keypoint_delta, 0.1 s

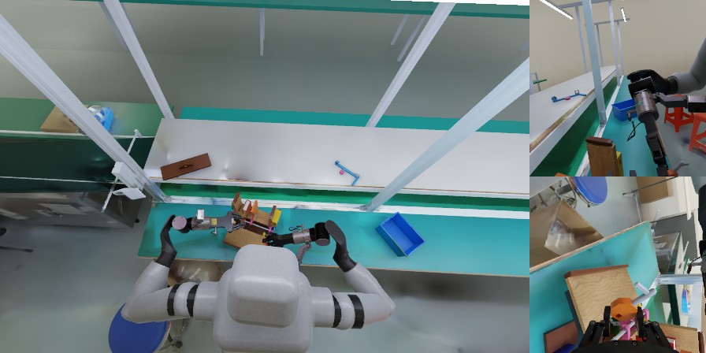R 28 1030 231, -88 48 -4, -47 -84 28, 29. L -83 943 302, 100 6 8, 7 8 -99, 20. Camera 1196, 1 87 49, 100 -2 0

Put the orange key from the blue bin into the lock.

R500500500486475508513524492 L537487502492496455506485462
